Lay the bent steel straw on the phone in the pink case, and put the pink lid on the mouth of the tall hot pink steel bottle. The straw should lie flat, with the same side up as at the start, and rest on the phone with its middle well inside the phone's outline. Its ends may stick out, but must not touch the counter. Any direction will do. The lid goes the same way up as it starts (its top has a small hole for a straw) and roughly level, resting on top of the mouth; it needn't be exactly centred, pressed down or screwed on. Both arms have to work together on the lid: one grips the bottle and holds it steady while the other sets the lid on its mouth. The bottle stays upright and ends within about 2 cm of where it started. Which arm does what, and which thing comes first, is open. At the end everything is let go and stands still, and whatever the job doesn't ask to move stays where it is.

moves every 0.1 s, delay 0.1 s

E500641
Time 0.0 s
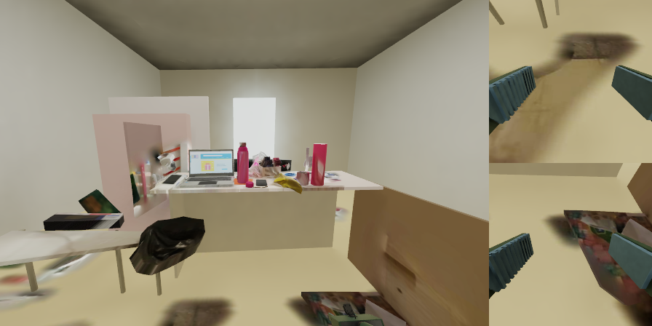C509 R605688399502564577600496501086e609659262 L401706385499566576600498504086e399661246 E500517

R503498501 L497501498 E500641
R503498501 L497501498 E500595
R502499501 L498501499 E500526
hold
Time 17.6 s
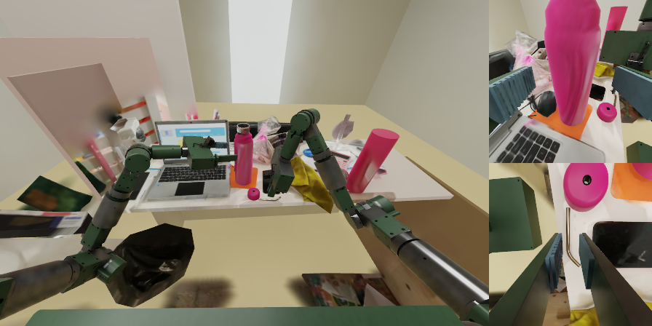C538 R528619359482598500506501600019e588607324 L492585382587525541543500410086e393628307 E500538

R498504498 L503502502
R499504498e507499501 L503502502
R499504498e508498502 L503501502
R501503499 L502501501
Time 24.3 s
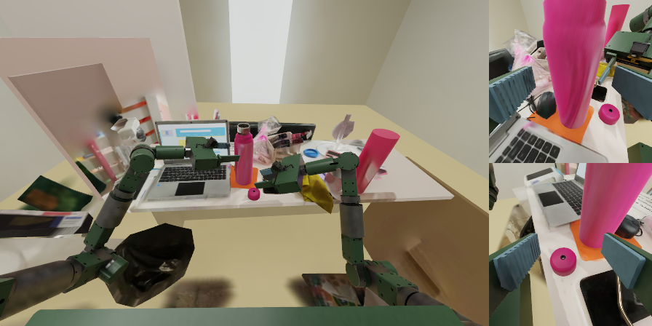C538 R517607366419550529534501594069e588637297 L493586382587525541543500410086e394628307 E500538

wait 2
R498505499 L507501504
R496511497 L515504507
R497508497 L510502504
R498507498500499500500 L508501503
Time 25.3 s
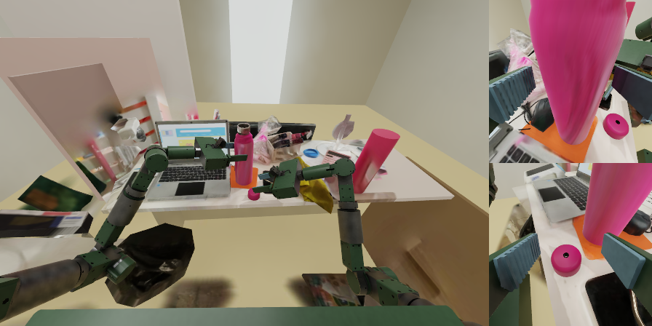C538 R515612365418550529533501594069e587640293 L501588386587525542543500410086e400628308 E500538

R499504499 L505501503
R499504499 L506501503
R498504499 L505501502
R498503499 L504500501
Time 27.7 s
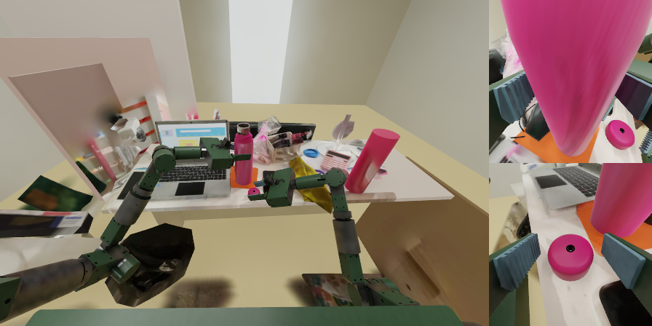C538 R511622365418550529533500594069e586644286 L504590388587525542543500410074e403628308 E500538

R500505500500500501460
R500501500500500501460
R500500500500500500460
R500500500500500500460
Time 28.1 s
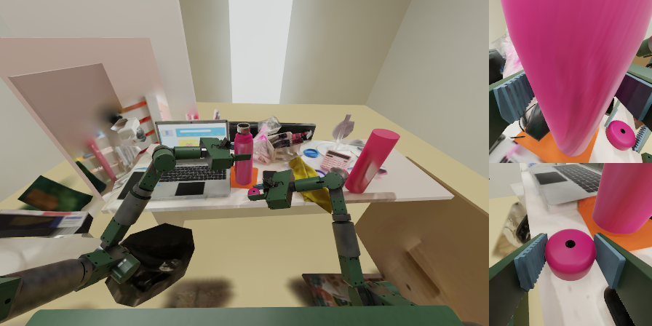C538 R511624365418550529533500594049e586644285 L504590388587525542543500410074e403628308 E500538

R500500500500500500460
R500500500500500500460
R500492500
R500485500
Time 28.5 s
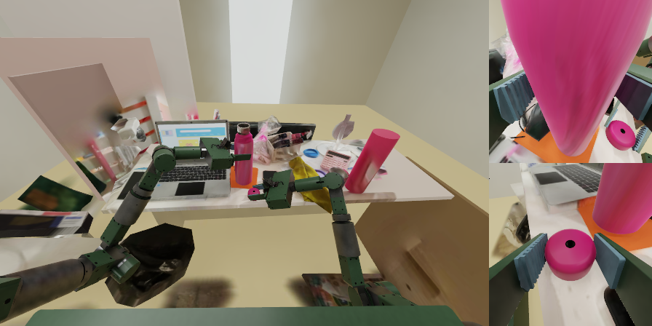C538 R511624364418550528533501594049e586643287 L504590388587525542543500410074e403628308 E500538

R506468499
R512453496
R511446497
R509446498
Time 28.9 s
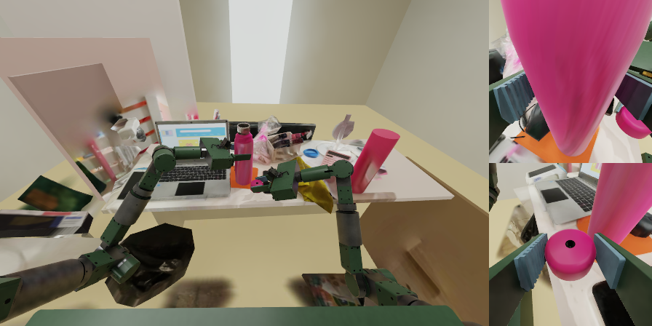C538 R514606363418550528533501594049e585637296 L504590388587525542543500410074e403628308 E500538

R505446498
R501446499
R498446503
R496445507
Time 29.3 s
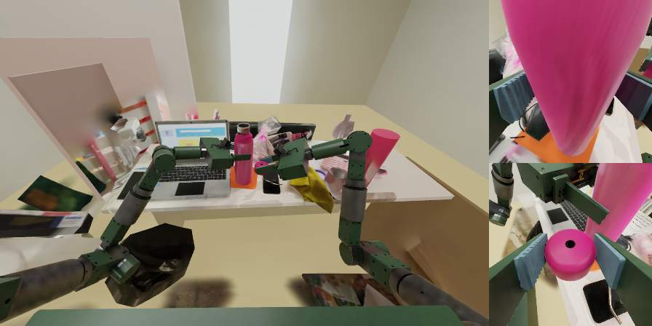C538 R515583364418550529533501594049e583623311 L504590388587525542543500410074e403628308 E500538

R491448513
R488450519
R486451522
R485452523
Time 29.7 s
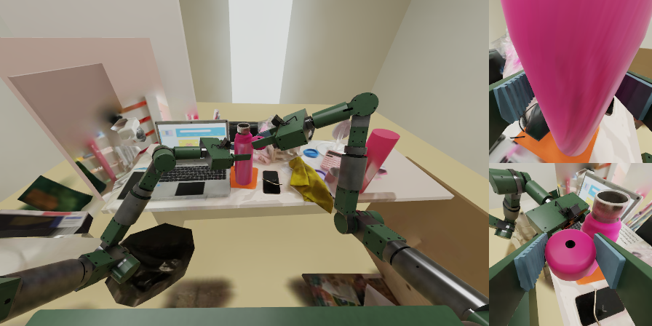C538 R511562371418550528533501594049e578605323 L504590388587525542543500410074e403627308 E500538

R485464523
R484475524
R488488519
R489496511
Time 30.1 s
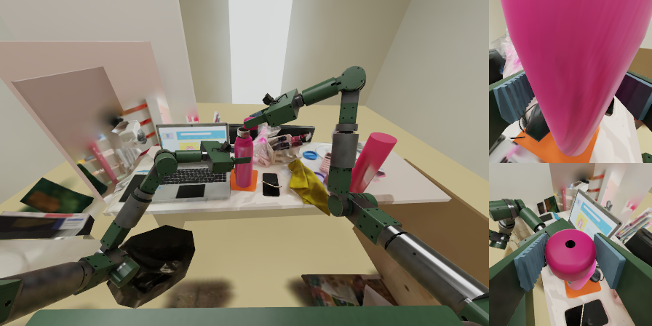C538 R505555381418549529533500594049e571596326 L504594388587526542543500410074e403630306 E500538

R491502510e476496493 L500503500
R493504508 L500505500
R496503505 L500504500
R497503504 L500502500
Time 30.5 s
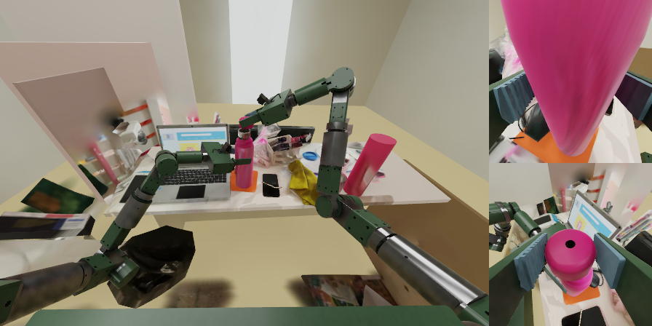C538 R502557384418550529533500594049e563594324 L505594387587525542543500410074e403630306 E500538

R497504504
R498504504
R498504503
R499502502e508502502
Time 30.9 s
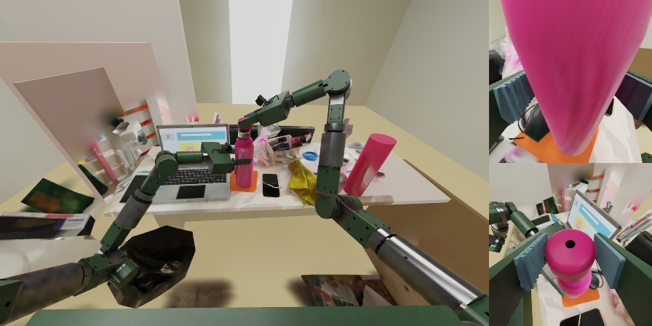C538 R501558386418550529533500594049e563594324 L505594387587525542543500410074e403630306 E500538

R499502501e509502502
R501504501
R500504501
R500503500
